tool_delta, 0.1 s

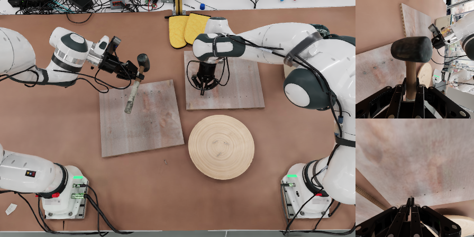R 93 988 511, -11 87 -47, 97 0 -23, 6. L -190 841 510, 80 57 -17, 56 -82 -11, 26. Camera 1034, -3 93 35, 100 3 0

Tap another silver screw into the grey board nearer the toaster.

R503499506501500500494 L500500500500500500474
